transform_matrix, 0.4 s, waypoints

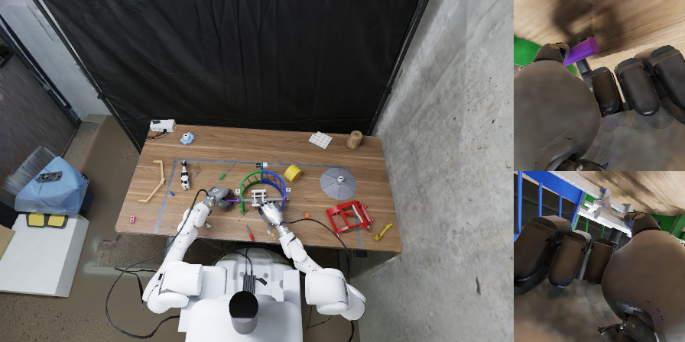R 463 -3 51, 65 26 -71, -72 -9 -69, 11, tips -67 -153 227, -66 -171 228, -31 -138 134, -12 -143 127, 7 -146 125. L 491 140 27, 4 -39 -92, 100 8 1, 14, tips -49 158 217, -49 182 219, -18 147 127, 0 153 117, 17 159 112. Camera -125 -11 1378, 51 2 -86, 5 -100 1
right matrix: 0.240 -0.721 0.650 0.463 -0.962 -0.086 0.260 -0.003 -0.132 -0.688 -0.714 0.051; gripper: 0.011; thumb: -0.067 -0.153 0.227; index: -0.066 -0.171 0.228; middle: -0.031 -0.138 0.134; ring: -0.012 -0.143 0.127; little: 0.007 -0.146 0.125
left matrix: -0.072 0.997 0.038 0.491 0.918 0.081 -0.387 0.140 -0.389 0.007 -0.921 0.027; gripper: 0.014; thumb: -0.049 0.158 0.217; index: -0.049 0.182 0.219; middle: -0.018 0.147 0.127; ring: 0.000 0.153 0.117; little: 0.017 0.159 0.112

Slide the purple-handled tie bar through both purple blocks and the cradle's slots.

right matrix: 0.233 -0.722 0.651 0.466 -0.964 -0.081 0.255 -0.014 -0.131 -0.687 -0.715 0.050; gripper: 0.000; index: -0.066 -0.171 0.227
left matrix: -0.068 0.997 0.035 0.494 0.920 0.076 -0.384 0.133 -0.386 0.006 -0.923 0.026; gripper: 0.000; index: -0.049 0.182 0.218
